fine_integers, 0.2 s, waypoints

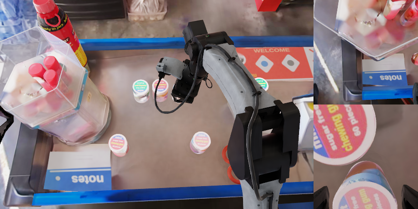R 466 -108 54, 6 25 -97, 94 -34 -3, 75. L 272 291 316, 47 0 -88, -1 -100 -1, 98. Camera 118 -27 711, 41 -1 -91, -1 -100 0
46596,-10770,5399,-24289,-16898,-2874,7544,27222,29077,31589,-30381,263,-7631,9820

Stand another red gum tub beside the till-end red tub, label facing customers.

46519,-9231,12742,-23694,-17579,-4189,8034,27225,29072,31601,-30378,279,-7640,9820
